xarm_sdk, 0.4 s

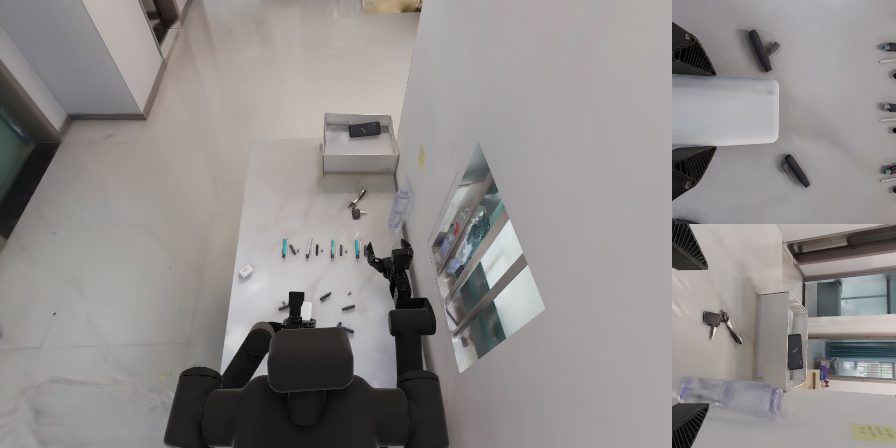R 594 -228 217, 96 14 -24, 15 -99 0, 108. L 349 68 47, 49 -3 -87, -3 -100 1, 63. Camera -86 -49 1313, 56 0 -83, 1 -100 1
right.set_servo_cartesian([593.7, -227.9, 217.3, -179.6, -76.3, 8.0])
right.set_gripper_position(850)
left.set_servo_cartesian([348.9, 68.4, 46.7, 179.1, -29.3, -1.2])
left.set_gripper_position(493)

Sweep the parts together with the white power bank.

left.set_servo_cartesian([402.2, 121.4, 49.9, 179.8, -30.1, -9.1])
left.set_gripper_position(407)
